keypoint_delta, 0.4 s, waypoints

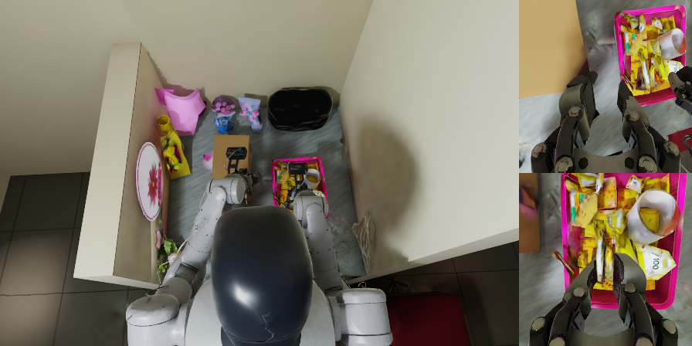R 130 1206 433, -7 81 58, 100 4 6, 18. L -54 1114 447, 25 82 52, 97 -24 -9, 22. Camera 1384, -2 92 38, 100 2 0

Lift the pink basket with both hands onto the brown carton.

R648533486477476518467487516 L575597498479504509487500500
